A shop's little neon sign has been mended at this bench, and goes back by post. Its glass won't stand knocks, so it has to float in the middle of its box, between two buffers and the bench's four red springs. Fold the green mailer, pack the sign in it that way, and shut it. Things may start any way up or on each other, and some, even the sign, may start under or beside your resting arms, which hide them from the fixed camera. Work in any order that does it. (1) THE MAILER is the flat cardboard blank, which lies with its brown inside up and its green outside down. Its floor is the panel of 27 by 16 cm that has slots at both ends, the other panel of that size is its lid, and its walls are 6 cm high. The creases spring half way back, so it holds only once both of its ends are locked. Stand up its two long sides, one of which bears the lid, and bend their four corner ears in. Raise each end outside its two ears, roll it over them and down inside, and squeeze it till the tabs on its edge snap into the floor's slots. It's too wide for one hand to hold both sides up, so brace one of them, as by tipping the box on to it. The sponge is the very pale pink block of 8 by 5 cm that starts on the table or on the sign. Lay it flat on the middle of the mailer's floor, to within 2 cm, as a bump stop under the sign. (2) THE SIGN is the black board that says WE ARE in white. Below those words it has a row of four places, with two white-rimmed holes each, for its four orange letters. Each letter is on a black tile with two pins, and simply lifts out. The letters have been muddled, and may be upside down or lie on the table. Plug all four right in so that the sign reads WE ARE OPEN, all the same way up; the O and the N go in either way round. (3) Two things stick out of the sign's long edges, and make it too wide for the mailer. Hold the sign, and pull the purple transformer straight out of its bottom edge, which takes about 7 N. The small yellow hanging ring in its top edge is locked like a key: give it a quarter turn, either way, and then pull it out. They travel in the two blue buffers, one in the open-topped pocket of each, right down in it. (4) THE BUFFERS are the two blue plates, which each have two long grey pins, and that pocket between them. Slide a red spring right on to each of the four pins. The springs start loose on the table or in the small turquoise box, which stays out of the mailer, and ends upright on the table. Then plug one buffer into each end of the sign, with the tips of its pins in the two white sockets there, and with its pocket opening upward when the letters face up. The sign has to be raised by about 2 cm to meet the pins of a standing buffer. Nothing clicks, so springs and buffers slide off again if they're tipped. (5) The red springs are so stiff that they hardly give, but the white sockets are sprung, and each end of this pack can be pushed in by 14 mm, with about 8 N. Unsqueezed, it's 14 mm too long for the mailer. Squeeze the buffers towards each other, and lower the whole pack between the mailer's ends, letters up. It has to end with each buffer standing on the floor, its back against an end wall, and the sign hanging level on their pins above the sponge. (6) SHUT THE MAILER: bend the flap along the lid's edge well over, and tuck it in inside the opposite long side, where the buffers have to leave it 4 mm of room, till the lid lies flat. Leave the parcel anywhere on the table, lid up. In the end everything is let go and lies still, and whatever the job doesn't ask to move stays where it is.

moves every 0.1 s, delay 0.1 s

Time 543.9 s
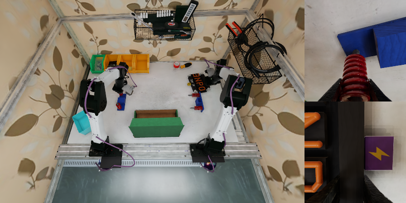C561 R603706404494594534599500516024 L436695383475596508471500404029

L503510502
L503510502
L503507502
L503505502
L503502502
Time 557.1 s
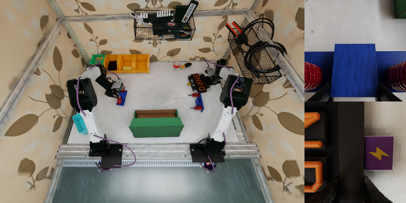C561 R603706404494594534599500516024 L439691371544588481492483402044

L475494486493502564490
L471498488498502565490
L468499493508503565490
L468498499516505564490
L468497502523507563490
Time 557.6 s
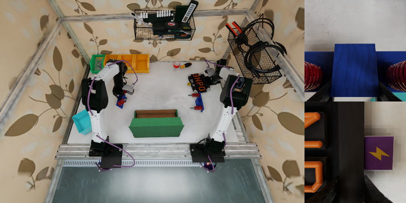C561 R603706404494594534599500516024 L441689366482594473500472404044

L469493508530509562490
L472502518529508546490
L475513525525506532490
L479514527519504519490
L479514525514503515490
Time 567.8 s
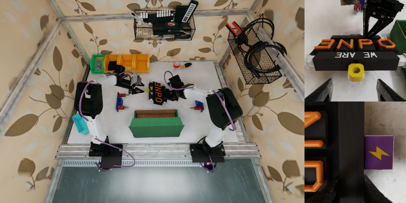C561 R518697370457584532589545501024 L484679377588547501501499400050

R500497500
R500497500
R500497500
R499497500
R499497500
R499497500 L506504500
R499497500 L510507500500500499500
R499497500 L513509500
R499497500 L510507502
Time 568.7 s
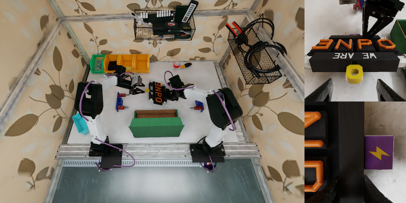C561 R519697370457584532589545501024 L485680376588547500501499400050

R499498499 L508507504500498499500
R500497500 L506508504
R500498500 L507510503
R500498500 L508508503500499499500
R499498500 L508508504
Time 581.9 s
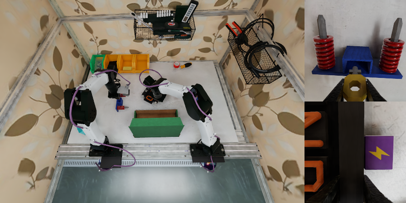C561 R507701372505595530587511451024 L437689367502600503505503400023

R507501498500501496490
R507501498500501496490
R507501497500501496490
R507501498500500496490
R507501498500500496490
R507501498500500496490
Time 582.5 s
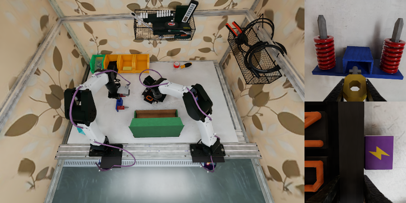C561 R507701372505595530587511451024 L437689367502600504505503400023

R507501497500501496490
R507501497500501496490
R507501498500501496490
R507501498500500496490
R507501498500501496490
R507501498500501496490
R507501498500501496490
R508501498500501496490
R508501498500501496490
R506501499500500497490
R502500499500500499490
R499500500500500500490
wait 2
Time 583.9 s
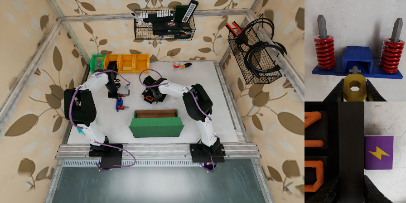C561 R507701372504595530587511451024 L437689366502600504505504400023

hold
R502500500
R502500500
R502500500
R502500500
R502500500
R503500500
R503500500
R503500500
R502500500
R503500500
R502500500
R502500500500500499514 L500505499498501501500
R502500500500500499510 L500510499
R502491499500500499510 L500512499497501501500
R503485496 L500513499497502502500
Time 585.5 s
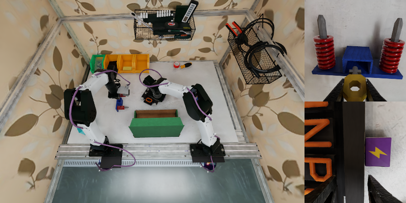C561 R506701372503595530586513451034 L437689366502600504505504400023

R505482493 L500513500497502502500
R508483490498500496500 L500514500497502502500
R510487488497500495500 L499515499496502502500
R510492487496500494500 L499515499496502502500
R510497487495500494500 L499514499496502502500
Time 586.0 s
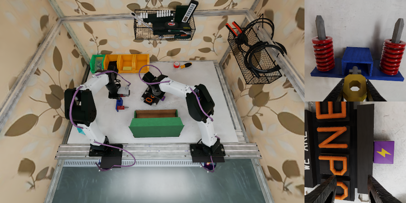C561 R504693374500594534586517452034 L437690366501600504505504400023

R510500487495500495500 L499516499496502502500
R510503487495500495500 L499518499496502502500
R510505488495500495500 L499520499496502502500
R509506488496500495500 L500519499496502502500
R509506489496500495500 L500515499497502502500
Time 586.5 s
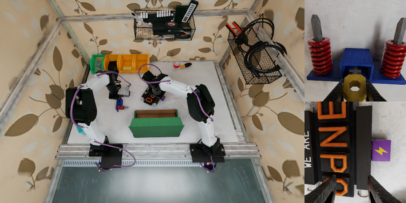C561 R505691373501594533586516452034 L437692366501600503505503400023

R508505489496500496500 L500512500497502501500
R508505489496500496500 L499511499497502501500
R508505489496500496500 L499510499497502501500
R508506489496500496500 L499510499497502501500
R508506489496500495500 L499510499497502501500
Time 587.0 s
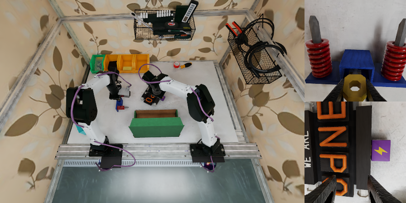C561 R505691373501594533586516452034 L437693366500600503504503400023

R508506490496500496500 L499510499497502501500
R507505490496500496500 L499510499497501501500
R507505491497501496500 L499510499497501501500
R507505492497501496500 L499507499
R506505492497500497500 L499503499
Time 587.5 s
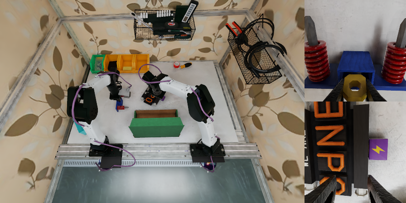C561 R505691373502595532586515452034 L437695366500600501503501400023

R506505493497500497500 L499503499
R506505493497500497500 L499503499
R506505493497500497500 L499503499
R506505493497500497500 L499502499
R506505493497500497500 L499502499
R506505493498500497500 L499502499
R505504494498500497500 L499502499
R504504495 L499502499
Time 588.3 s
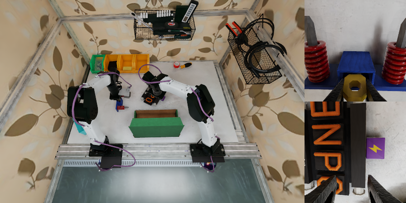C561 R506692372503595531586513451034 L437695366500600501503501400023

R503504496 L500502499
R503504497
R502503497
R502503498
R502503498
R502503498
R502503498
R502503498
R502503498
R502503498
R502503498
R502503498
R507504500502487504528 L499500500500500500514
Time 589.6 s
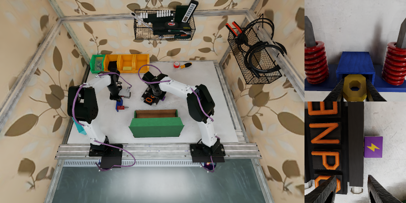C561 R506692371504595530587512451034 L437696366500600500503500400023

R512505501504473509528 L499500500500500500512
R515506502508460513519 L500491500500500500509
R510502508511453517500 L500482500
R501500514517449519500 L500474501
R493502512521447518500 L501466503
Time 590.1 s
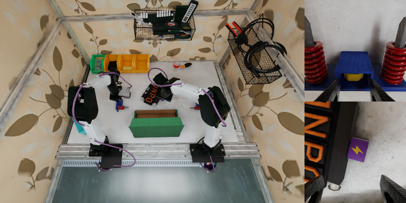C561 R515693369487594532595521479061 L437695366499600499503499400034

R491502509526446516500 L519470510509488496500
R491500508531446515500 L538478515515476493500
R492496509536448513500 L554484520520465488500
R492492510540450512500 L562486525523458484500
R492490509544453511500 L561487531524454479500
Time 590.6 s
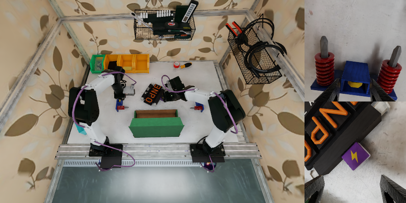C561 R520697369456582537588531536061 L447691367501600507517506402034

R493488508546454510500 L561486536524451474500
R494493507545458510500 L561485538522452470500
R493497508544461509500 L563481540521453466500
R490498506533471508500 L564479541519454462500
R489503500521479505500 L564479540518456459500
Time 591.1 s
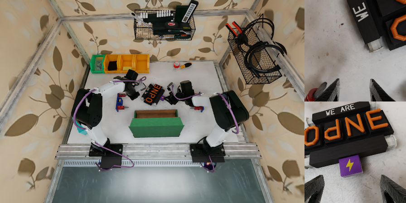C561 R522696372434560545562511578061 L469693374514595530564515424034

R490501496512486504500 L547493534514467467500
R491500495508489504500 L531507529510478476500
R494503494505492504500 L516511524507486485500
R495506494503493504500 L509508520506491490500
R496507493501494503500 L507496517506494492500
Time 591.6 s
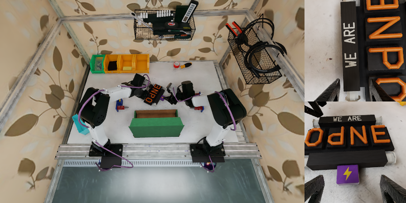C561 R521695374428553545553500585061 L483698379525587543585502447034

R496508493500494503500 L506488517507496493500
R497509492500494503500 L505487515507497494500
R497509492500494503500 L505488513506497495500
R497509492500494503500 L504489512505497495500
R497509492500495503500 L503489511505497495500
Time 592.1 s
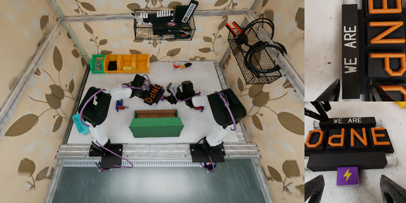C561 R520695374428552545553500585061 L484699380526585545586501449034

R497509493500495503500 L504490511505498495500
R497509493499495502500 L503490511505498495500
R498508495499496502500 L503490511505498495500
R498508495499496502500 L503490511505498496500
R498508495499496502500 L503490510505498496500
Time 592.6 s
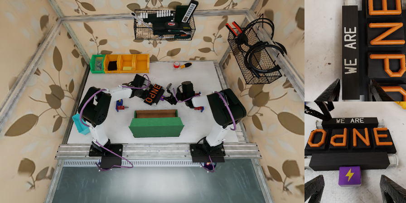C561 R520695373427552544551500586061 L484698381526585546586501449034

R498508496499496502500 L503490510505498496500
R498508496499497502500 L503490510505498496500
R499508496499497502500 L503490510504498496500
R499508496499497502500 L503490510504498496500
R499508496499497502500 L503491509504498496500
R498507496499497502500 L502491509504498496500
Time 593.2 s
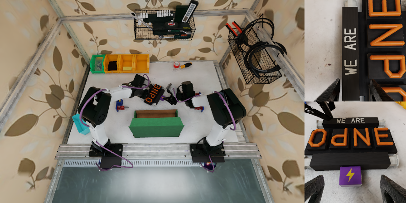C561 R520695373426552544551500586061 L484698381526585546586501449034

R499508496499497502500 L502491509504498496500
R499507496499497502500 L502492508504498496500
R499507496499497502500 L502492508503498497500
R499508496499497502500 L501492507503498497500
R498508496499497502500 L501492507503498497500
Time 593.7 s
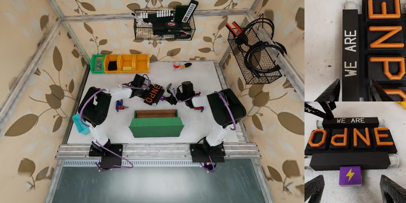C561 R520695373426552544551500586061 L484698381527584547586501450034

R498508496499497502500 L501492507503498497500
R498508496499497502500 L501492507503498497500
R498508496499497502500 L501492507503498497500
R499507496499497502500 L501492507503498497500
R499507496499497501500 L501492507503498497500
R500504497 L501493506503499498500
R499501498 L500494505
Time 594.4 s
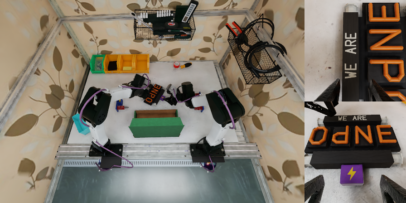C561 R520697373426552542550501587061 L485697382527583548587500450034

R499501498 L500495504
R500501498 L499496503
R500501498 L499496503
R500501498 L499496503
R500501498 L499496502
R500501498 L499496502
R500501499 L499496502
R500502499 L499496502
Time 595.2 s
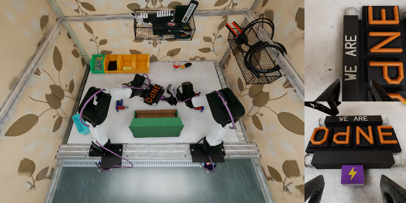C561 R520697372425551542549501587061 L485697383528583549587500451034

R500502499 L499496502
R500502499 L499497502
L499497502
R496512501501500501500 L497503504
R492520502 L495508505500499499500
R489525503501499502500 L493512506
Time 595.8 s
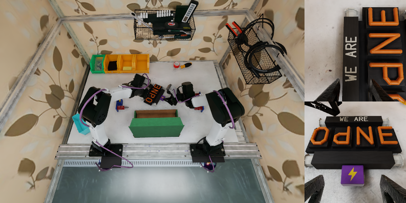C561 R520698373425551542549500587061 L485697383528582550587500451034

R491517502 L495512504
R490508504503500502500 L497515501
R489503505503500502500 L500516499
R489505504 L501516498
R491508504 L501515498
